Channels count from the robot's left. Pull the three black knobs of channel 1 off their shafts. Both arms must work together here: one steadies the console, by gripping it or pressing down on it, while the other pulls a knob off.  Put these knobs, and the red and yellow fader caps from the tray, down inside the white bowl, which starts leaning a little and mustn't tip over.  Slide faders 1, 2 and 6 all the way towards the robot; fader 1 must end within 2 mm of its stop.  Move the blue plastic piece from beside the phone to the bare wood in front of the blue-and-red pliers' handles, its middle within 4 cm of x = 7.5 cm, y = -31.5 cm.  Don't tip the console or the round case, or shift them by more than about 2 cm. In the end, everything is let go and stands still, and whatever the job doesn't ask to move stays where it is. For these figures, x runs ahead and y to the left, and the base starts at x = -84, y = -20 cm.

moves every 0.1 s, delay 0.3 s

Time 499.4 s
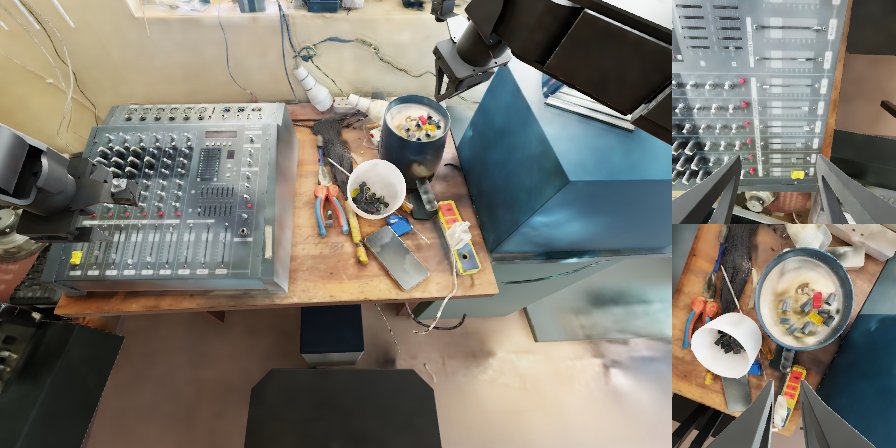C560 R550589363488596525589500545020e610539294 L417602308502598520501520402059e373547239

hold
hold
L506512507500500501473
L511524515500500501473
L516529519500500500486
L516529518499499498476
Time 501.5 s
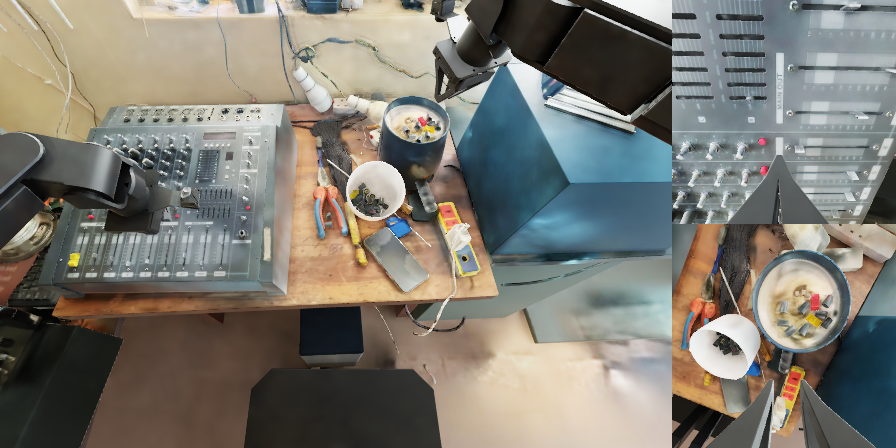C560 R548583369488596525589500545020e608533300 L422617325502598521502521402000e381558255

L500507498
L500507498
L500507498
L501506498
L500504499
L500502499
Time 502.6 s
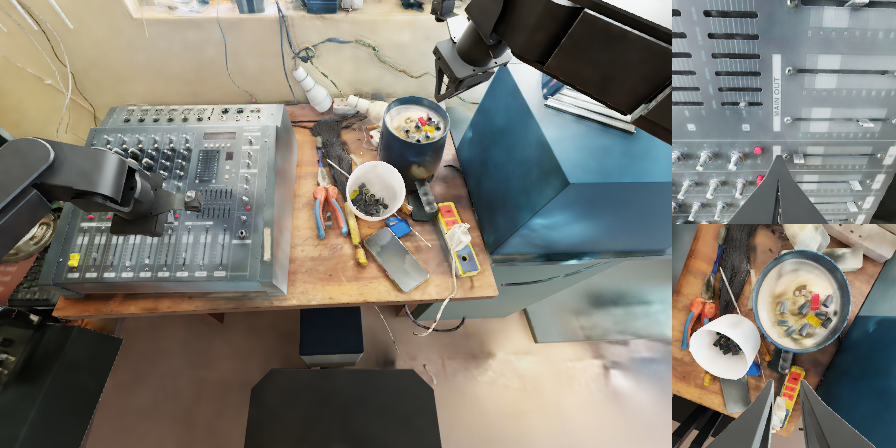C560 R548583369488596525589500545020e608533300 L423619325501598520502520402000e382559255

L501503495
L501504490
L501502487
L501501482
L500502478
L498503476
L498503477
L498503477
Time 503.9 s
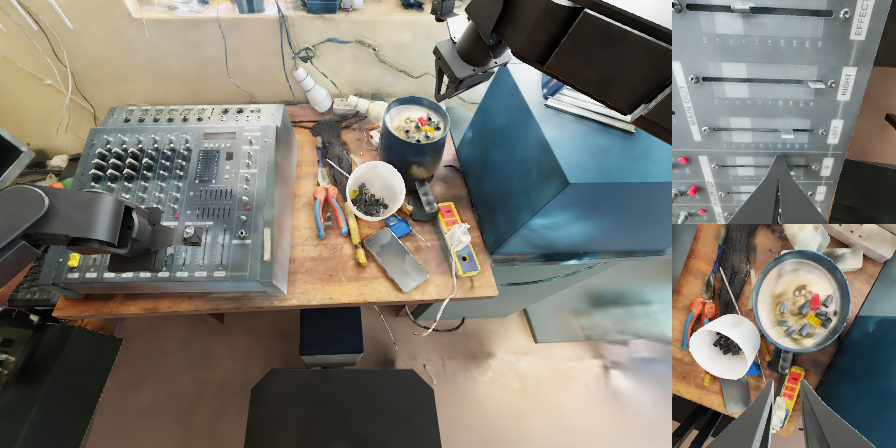C560 R548583369488596525589500545020e608533300 L424624311502598520503520402000e378559245

L497499493
L497498494
L497488496
L498478498
L492478502
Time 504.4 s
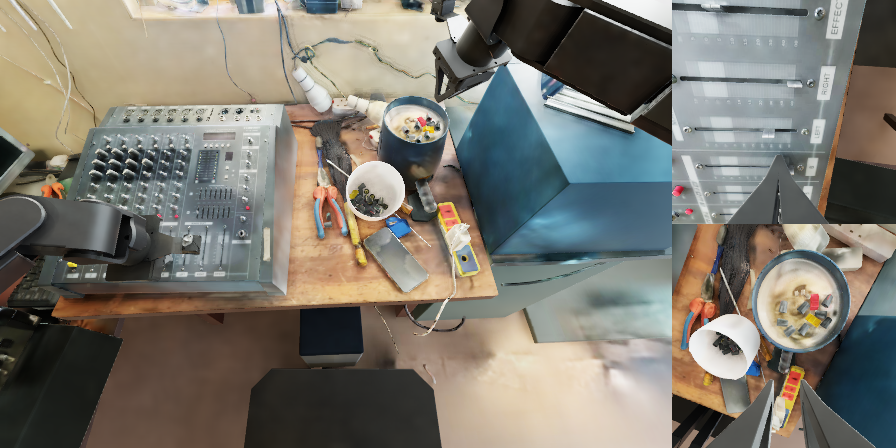C560 R548583369488596525589500545020e608533300 L424624309502598521504520402000e377558242

L485482507
L473487511
L462489514
L452491516503497503500
L453491515503497502500
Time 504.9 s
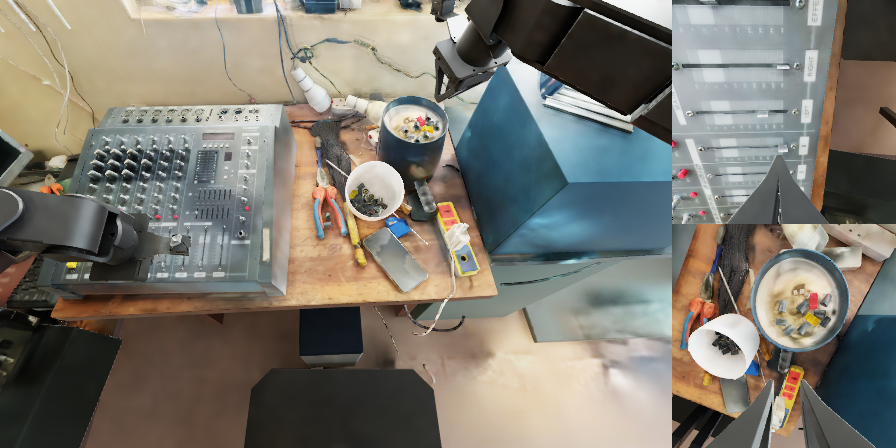C560 R548583369488596525589500545020e608533300 L422620306503598518500518402000e375554242

L454491514502498502500
L457492512501498502500
L469491512502497502500
L473491511502498502500
L476492510
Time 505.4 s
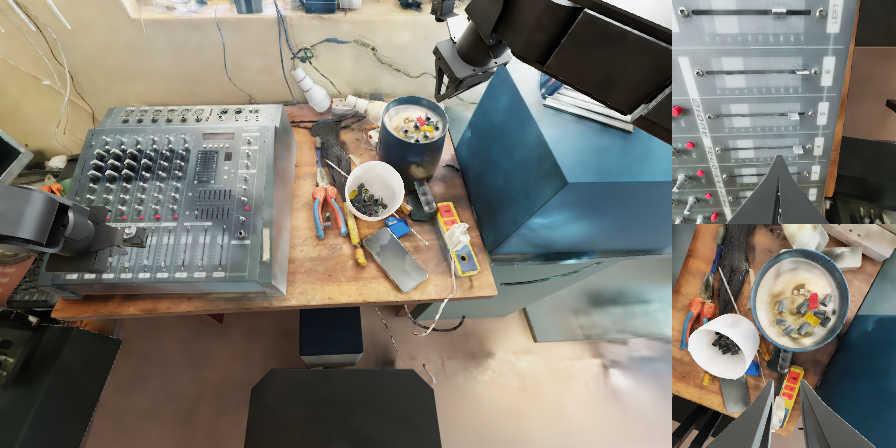C560 R548583369488596525589500545020e608533300 L404620310504598518500518402000e372547240

L474491510502498502500
L479491508502498502500
L486496506
L490500506
L492501506
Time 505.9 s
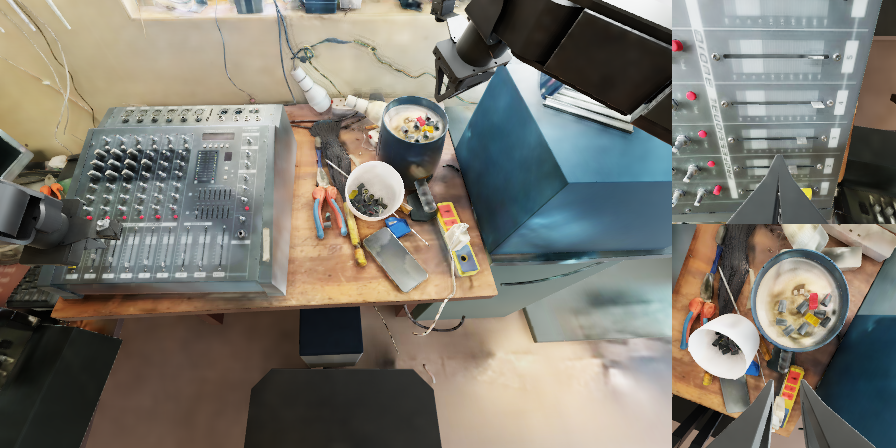C560 R548583369488596525589500545020e608533300 L394619313503598519501519402000e371544240

L493501507
L494498507
L497500506
L499502506
L500502506
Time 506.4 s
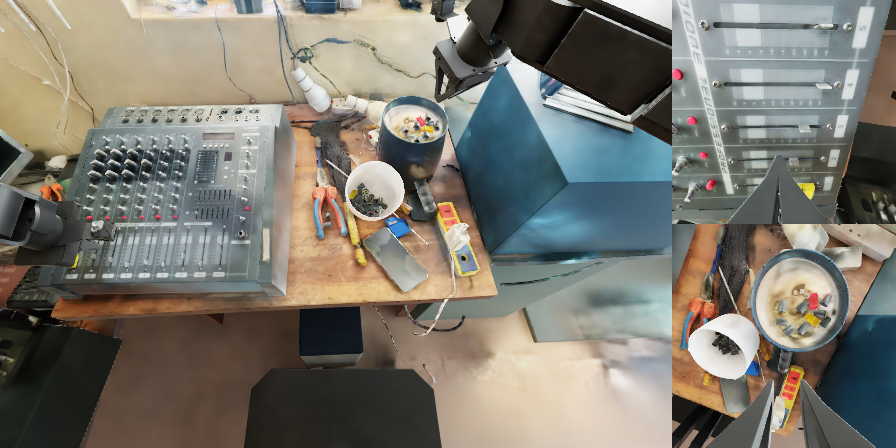C560 R548583369488596525589500545020e608533300 L391621313502598519502519402000e371544241

L500500506
L499497506
L499495506
L499495507
L499495506
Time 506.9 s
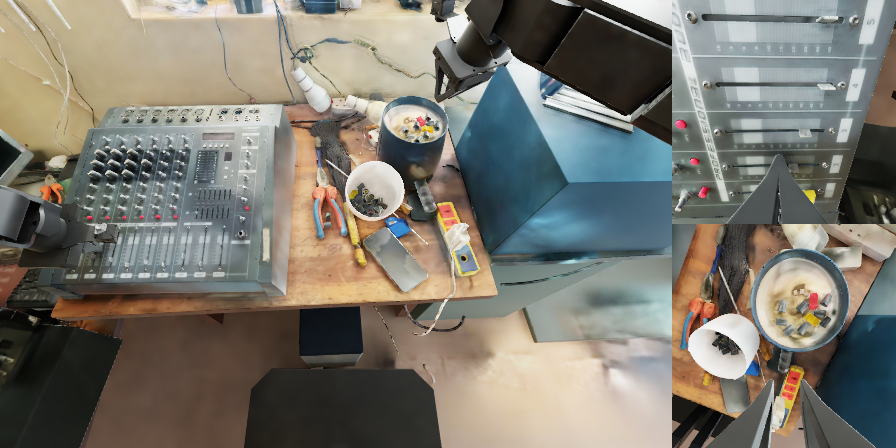C560 R548583369488596525589500545020e608533300 L390623313502598519502519402000e371545241

L499497504
hold
hold
hold
hold
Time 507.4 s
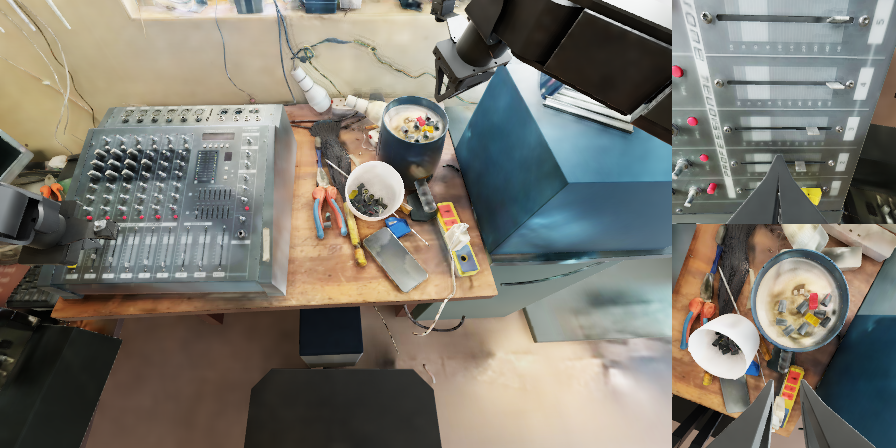C560 R548583369488596525589500545020e608533300 L390622314502598520502520402000e371545241

hold
L498500498
L497501495
L497503488
L497505481
L498505477
L503502480
L504502482
L504501485
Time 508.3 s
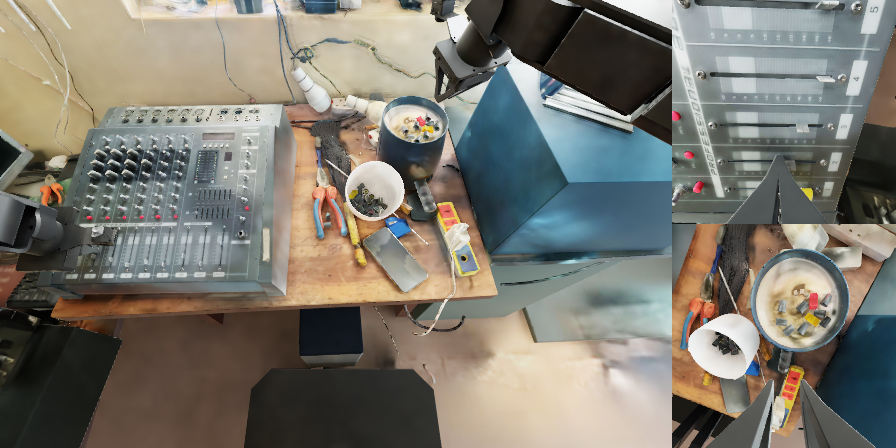C560 R548583369488596525589500545020e608533300 L389624312501598521503521402000e371543239

L505500490
L505500491
L505494493
L505489494
L503483498
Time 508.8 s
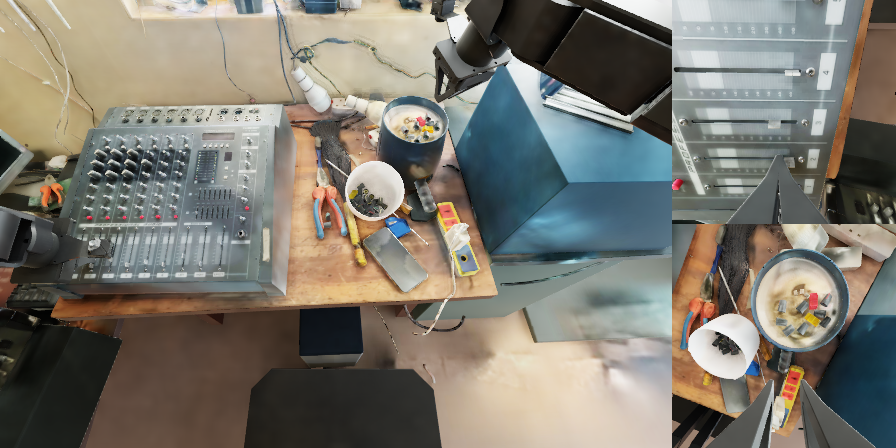C560 R548583369488596525589500545020e608533300 L388625308500598522502522402000e370541236

L501480502
L491481514
L483485523
L477497521
L484508511
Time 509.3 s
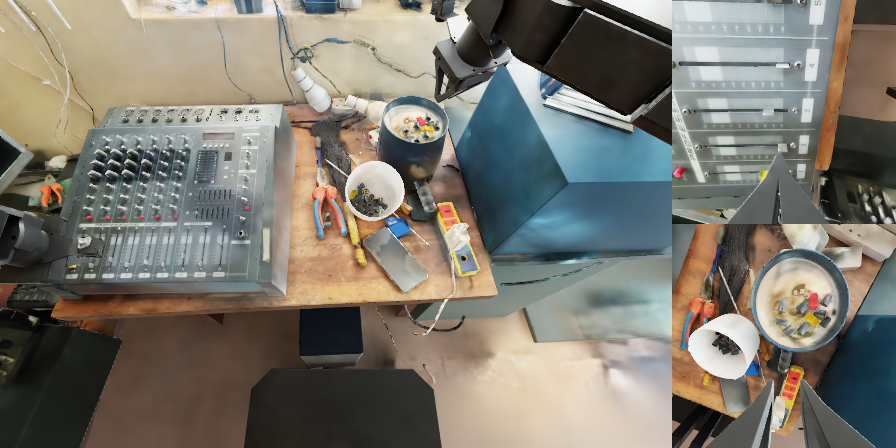C560 R548583369488596525589500545020e608533300 L388620307502598518501518402000e369539237

L496516504
L502517502
L503512498
L502507495
L501506489
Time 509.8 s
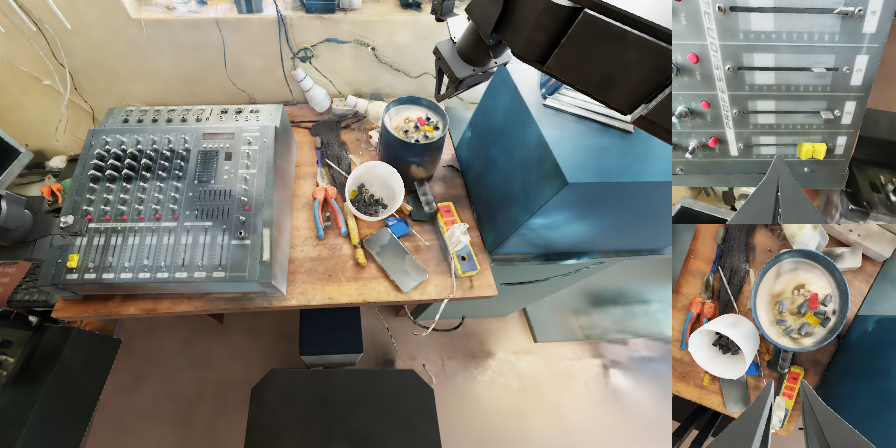C560 R548583369488596525589500545020e608533300 L381620314501598520502520402000e369539241

L501507483
L502506481
L503501485
L505501487
L506501488
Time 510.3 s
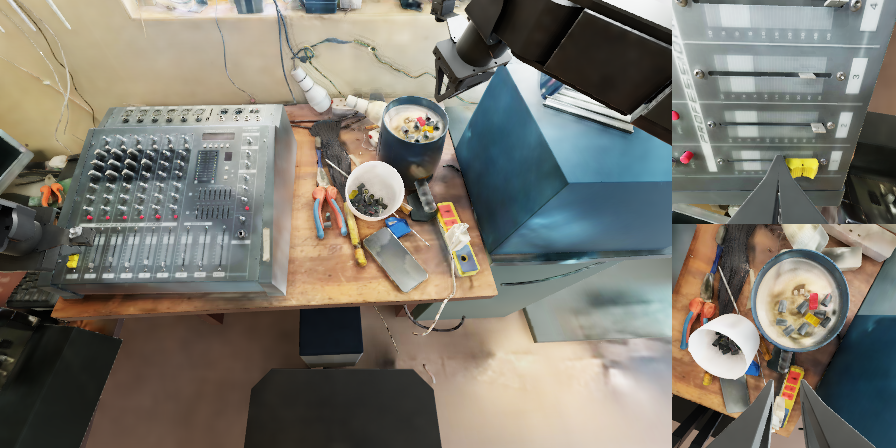C560 R548583369488596525589500545020e608533300 L380624312501598521502521402000e370540240

L506500491
L506500491
L505490493
L505481495
L504464501499501499520
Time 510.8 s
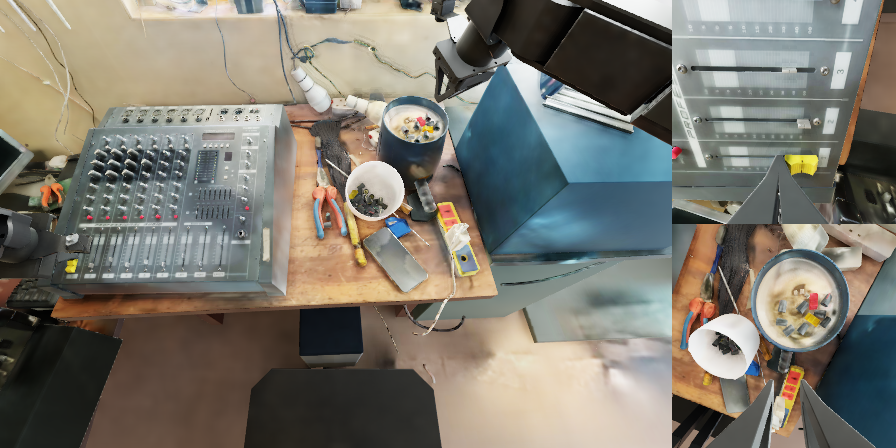C560 R548583369488596525589500545020e608533300 L380624310500598522502522402000e369537238

L505452509500501499520
L504452518504501499526
L504463515504501498513
L506482504501501498506
L506490503
